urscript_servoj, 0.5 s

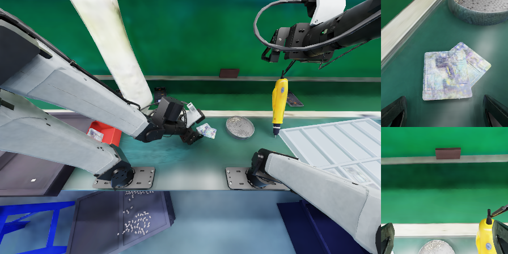R joints -18 52 65 -49 -16 -10, 277 -270 304, 82 2 -57, 2 -100 -2, 98. L joints -46 84 16 29 12 10, 199 -28 31, 38 -69 -61, -88 -48 0, 76. Camera -87 1 425, 61 0 -80, 0 -100 0
servoj([-0.3084, 0.9145, 1.1341, -0.8487, -0.2826, -0.1765]) # right
rq_move(0) # right
servoj([-0.8056, 1.4589, 0.2734, 0.5079, 0.2106, 0.1668]) # left
rq_move(58) # left

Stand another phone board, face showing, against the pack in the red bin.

servoj([-0.8405, 1.5125, 0.2638, 0.6292, 0.1706, 0.1194]) # left
rq_move(57) # left
